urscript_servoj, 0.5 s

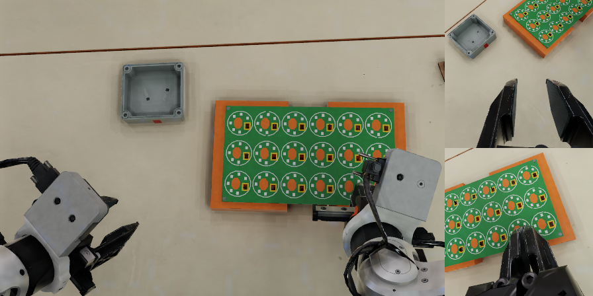R joints -26 -35 22 -29 97 47 -80, 285 -114 54, 66 -2 -75, -3 -100 -1, 1. L joints -49 107 -56 -38 -86 23 -9, 245 143 118, 48 -51 -72, -72 -70 1, 30. Camera 163 -12 690, 26 9 -96, 1 -100 -8
servoj([-0.4490, -0.6135, 0.3847, -0.5142, 1.6889, 0.8272, -1.3888]) # right
rq_move(251) # right
servoj([-0.8483, 1.8706, -0.9741, -0.6575, -1.4969, 0.3981, -0.1553]) # left
rq_move(159) # left

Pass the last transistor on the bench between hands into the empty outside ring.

servoj([-0.4276, -0.6088, 0.3928, -0.5043, 1.6342, 0.8248, -1.3406]) # right
rq_move(255) # right
rq_move(158) # left
